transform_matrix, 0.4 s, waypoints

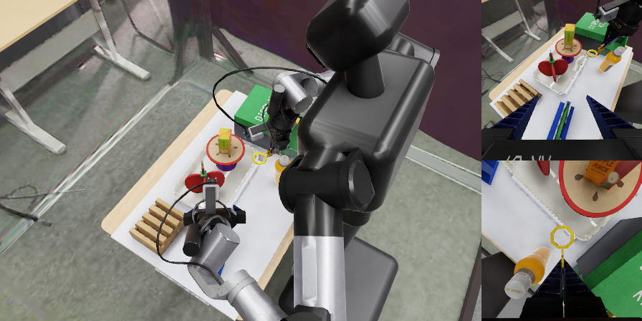R 242 -103 118, 12 17 -98, 75 -67 -3, 4. L 256 221 212, 44 -63 -64, -82 -57 0, 103. Camera -57 585 1182, 29 -47 -84, -85 -53 0
right matrix: 0.656 0.745 0.116 0.242 0.726 -0.666 0.171 -0.103 0.205 -0.028 -0.978 0.118; gripper: 0.004
left matrix: 0.363 -0.821 0.440 0.256 -0.526 -0.570 -0.631 0.221 0.769 -0.002 -0.639 0.212; gripper: 0.103

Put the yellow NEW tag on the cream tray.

right matrix: 0.565 0.817 0.119 0.244 0.797 -0.577 0.180 -0.040 0.216 -0.007 -0.976 0.111; gripper: 0.000
left matrix: 0.364 -0.821 0.440 0.256 -0.526 -0.571 -0.631 0.221 0.769 -0.002 -0.639 0.212
